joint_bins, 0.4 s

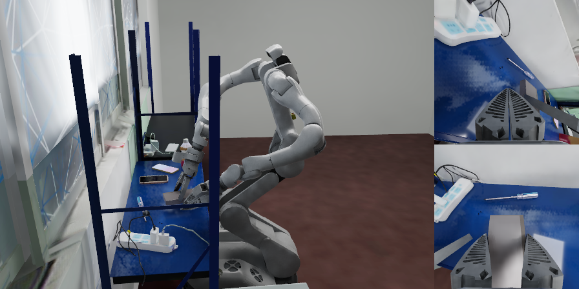R joints 0 2 -106 -80 135 -4 -63, 330 217 71, 39 18 -90, 24 -97 -10, 103. L joints 117 55 -15 -111 -108 19 9, 300 334 61, 71 -29 -64, 33 -66 67, 0. Base. Camera 211 1880 931, -4 -94 -34, -100 4 0

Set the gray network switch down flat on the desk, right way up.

128 169 102 183 139 120 141 171 128 128 128 128 128 128 128 0 128 128 128
